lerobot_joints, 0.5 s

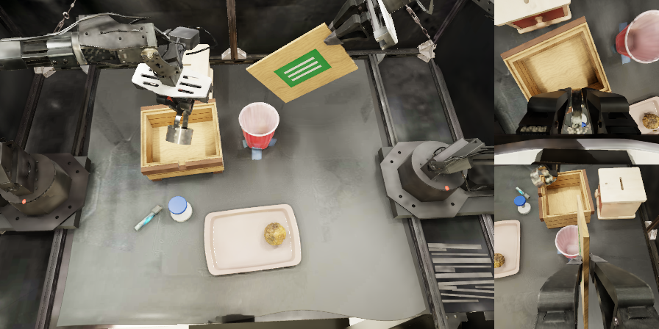R joints -59 -30 24 47 70 -65, 168 -193 344, -1 79 -62, 100 0 -1, 5. L joints 12 1 7 8 76 -62, 111 103 205, 14 -8 -99, -29 -96 4, 12. Camera -319 -28 818, 43 0 -90, -3 -100 -1
{"right_j1.pos": -59.5, "right_j2.pos": -30.1, "right_j3.pos": 24.5, "right_j4.pos": 46.7, "right_j5.pos": 69.8, "right_j6.pos": -64.6, "right_grip.pos": 9, "left_j1.pos": 12.3, "left_j2.pos": 0.6, "left_j3.pos": 6.7, "left_j4.pos": 7.9, "left_j5.pos": 75.9, "left_j6.pos": -62.4, "left_grip.pos": 20}

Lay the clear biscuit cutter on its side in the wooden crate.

{"right_j1.pos": -59.5, "right_j2.pos": -30.1, "right_j3.pos": 24.5, "right_j4.pos": 46.7, "right_j5.pos": 69.8, "right_j6.pos": -64.6, "right_grip.pos": 0, "left_j1.pos": 24.1, "left_j2.pos": 7.5, "left_j3.pos": 8.5, "left_j4.pos": -5.4, "left_j5.pos": 77.1, "left_j6.pos": -49.9, "left_grip.pos": 0}
